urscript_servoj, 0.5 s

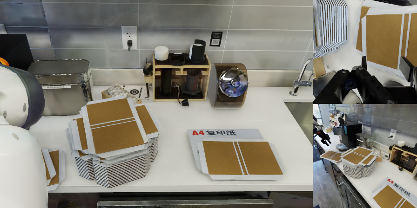R joints -6 25 66 -113 -55 90 50, 426 312 155, 29 -58 -76, -38 66 -65, 56. Camera -106 -212 777, 79 1 -62, 3 -100 2
servoj([-0.1034, 0.4352, 1.1459, -1.9657, -0.9600, 1.5675, 0.8662])
rq_move(94)

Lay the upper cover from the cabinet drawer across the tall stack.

servoj([0.3324, 0.7216, 0.9517, -1.8059, -1.0953, 1.4578, 1.1090])
rq_move(96)
